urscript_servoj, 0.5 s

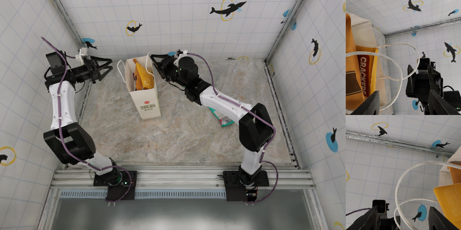R joints 42 105 86 19 -8 81, 419 101 356, 65 76 -1, 12 -12 -99, 44. L joints 20 90 87 -36 75 -37, 391 288 365, 54 -83 -15, -12 -26 96, 44. Camera -174 0 943, 49 3 -87, 1 -100 -3
servoj([0.7266, 1.8396, 1.5014, 0.3314, -0.1365, 1.4101]) # right
rq_move(137) # right
servoj([0.3569, 1.5765, 1.5116, -0.6362, 1.3145, -0.6382]) # left
rq_move(138) # left

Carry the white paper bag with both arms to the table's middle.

servoj([0.7267, 1.8522, 1.5125, 0.3528, -0.1361, 1.4109]) # right
rq_move(138) # right
servoj([0.3569, 1.5765, 1.5115, -0.6361, 1.3102, -0.6382]) # left
rq_move(137) # left
